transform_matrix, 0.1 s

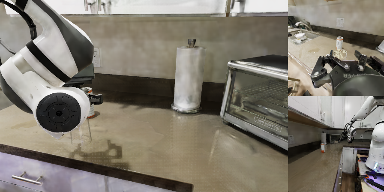R 463 -94 174, 75 59 -29, 62 -78 1, 88. Camera -1 -548 426, 84 39 -37, 42 -91 0
matrix: 0.226 0.622 0.750 0.463 0.186 -0.783 0.593 -0.094 0.956 0.005 -0.293 0.174; gripper: 0.088

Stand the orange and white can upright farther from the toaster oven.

matrix: 0.354 0.659 0.664 0.486 0.339 -0.752 0.565 -0.067 0.871 0.025 -0.490 0.192; gripper: 0.087
